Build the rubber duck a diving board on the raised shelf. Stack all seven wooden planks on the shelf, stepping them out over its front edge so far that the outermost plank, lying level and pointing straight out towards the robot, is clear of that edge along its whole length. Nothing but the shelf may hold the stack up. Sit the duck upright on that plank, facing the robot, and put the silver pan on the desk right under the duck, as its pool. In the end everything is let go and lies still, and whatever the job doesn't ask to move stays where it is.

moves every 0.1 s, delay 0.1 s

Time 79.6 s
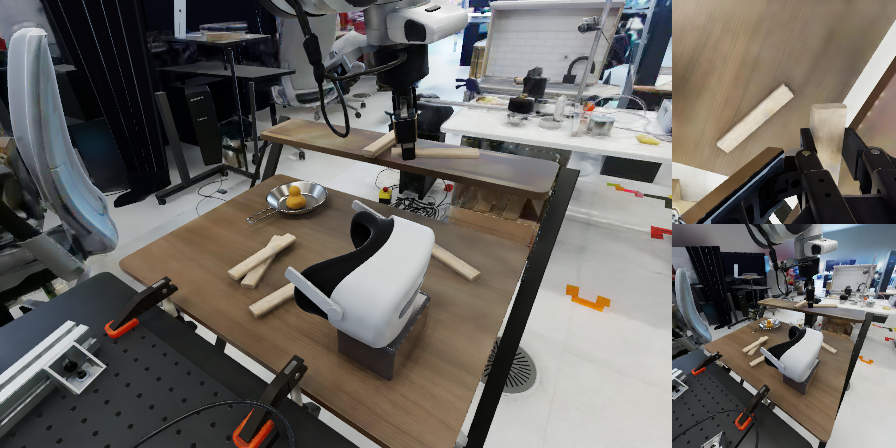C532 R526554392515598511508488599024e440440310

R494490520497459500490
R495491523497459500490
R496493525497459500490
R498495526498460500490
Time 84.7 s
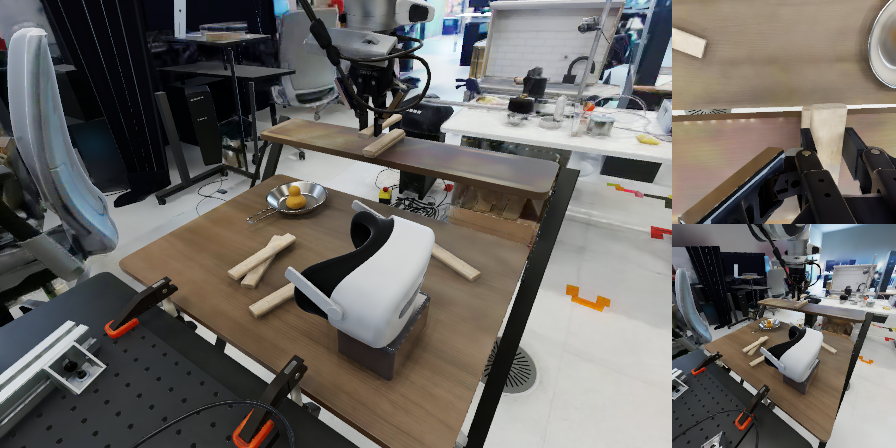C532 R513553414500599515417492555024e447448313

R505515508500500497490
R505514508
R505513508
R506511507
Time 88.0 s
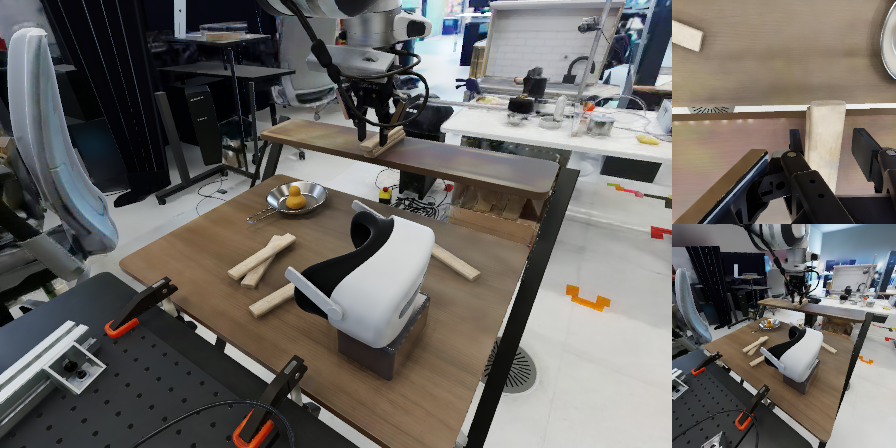C532 R514558417503599515417494555040e447452315

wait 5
R500490498
R500481497
R508476477499492500500
R516474457498484500500
R524484438496472500500
R525494427495464501500
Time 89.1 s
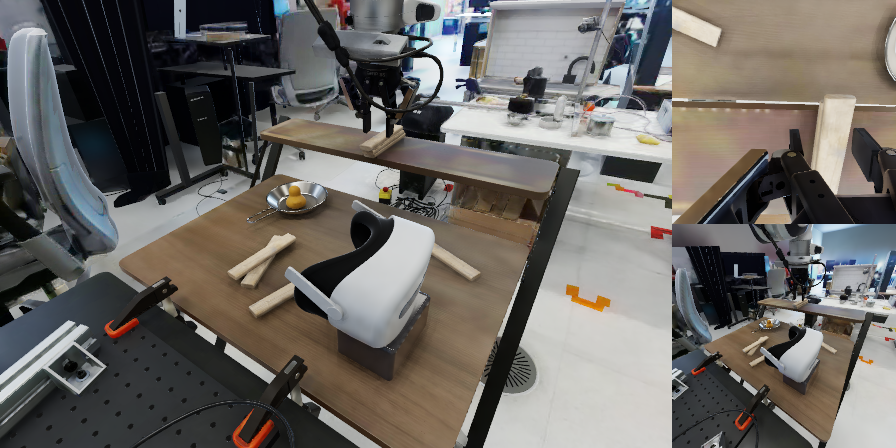C532 R518552412503599513412496548040e448449312

R525509427495458501500
R525520432495456500500
R526531441496454499500
R527538449496454498500
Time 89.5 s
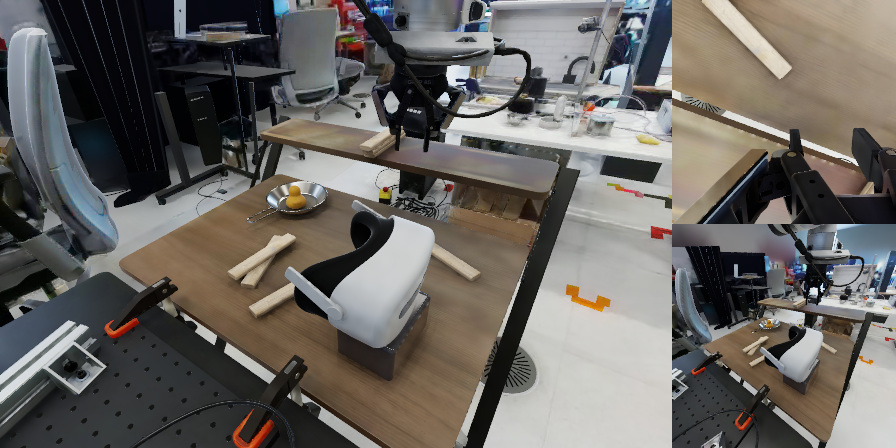C532 R529554390498600507401497511040e454446304

R529544459496454498500
R531549466497455497500
R532549474499460497500
R534546480500465497500
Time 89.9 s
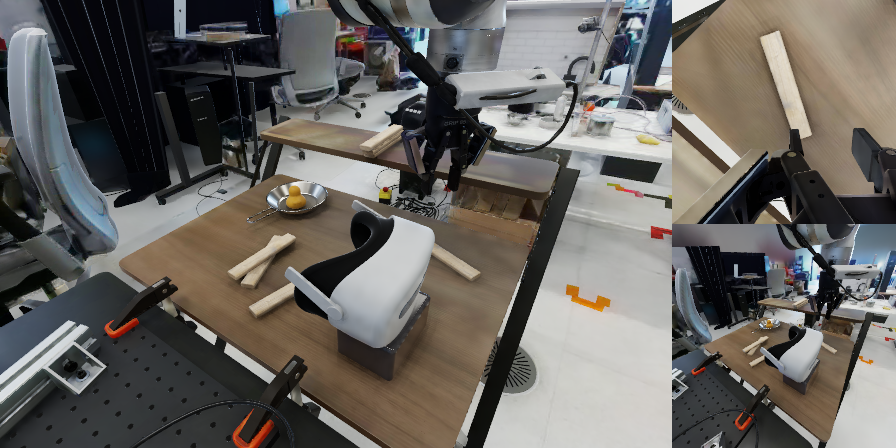C532 R538566374497600499405497468040e460450301

R531539487502476497500
R528532493503486498500
R521522499503492498500
R516514504503495498500
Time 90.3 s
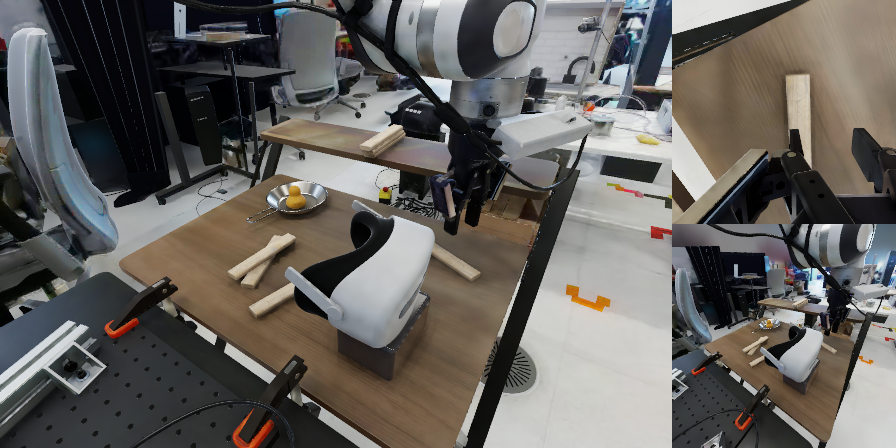C532 R545577367498600497415497448040e466456300

R511508507504496498500
R508505509504496498500
R507504508504497498500
R507504508503497498500
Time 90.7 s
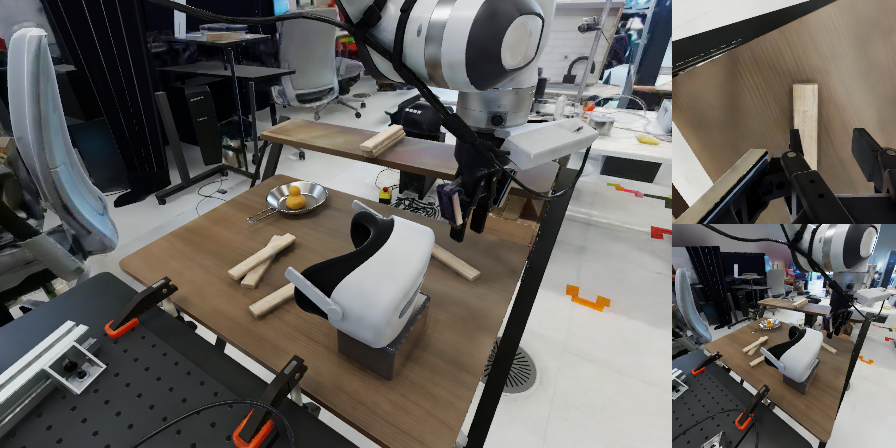C532 R547579366498600497415497447040e467458300

R506504507503497498500
R506504507503497499500
R505505506503498499500
R504504503
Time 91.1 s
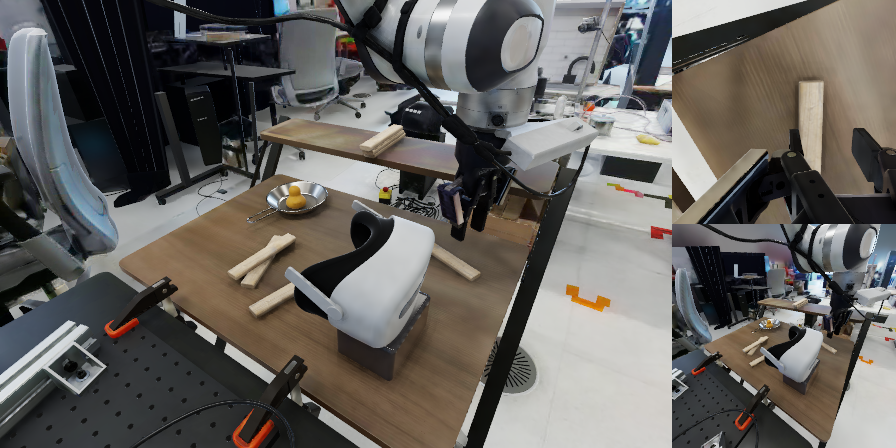C532 R548579368499600499416499445040e467459300

R503502502
hold
hold
hold
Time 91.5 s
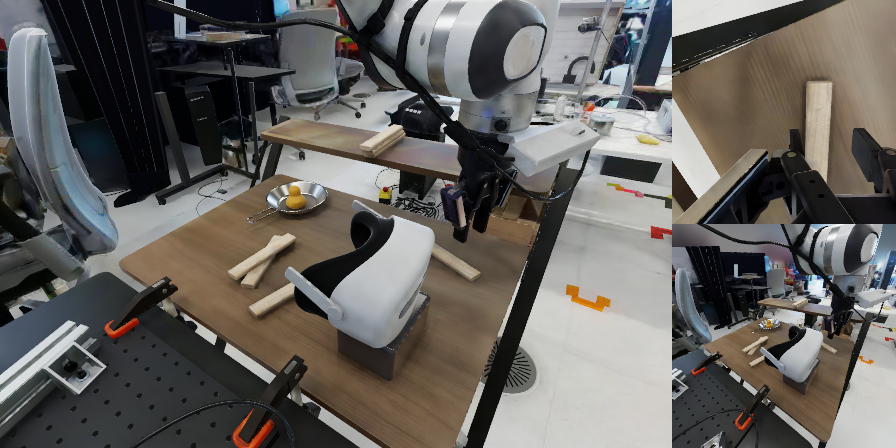C532 R549580368500600500417500445040e468460299

hold
R499500499
R499500498
R499500498
R499500498
R499500498
R499500498
R499500498
R499500498
R499500498
R499500498
R499500498
R499500498
R499507497
R499514495
R499523495
R500528496
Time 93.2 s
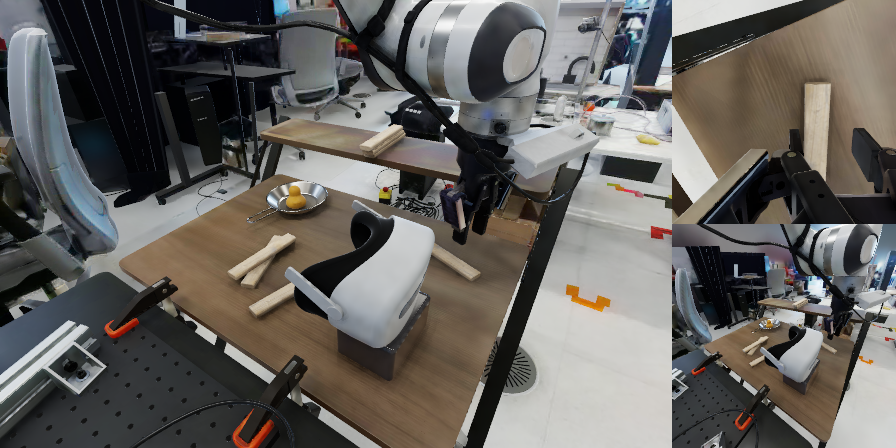C532 R548582367499600500417499445040e469460299

R502528498
R503523500
R503518501
R504514502
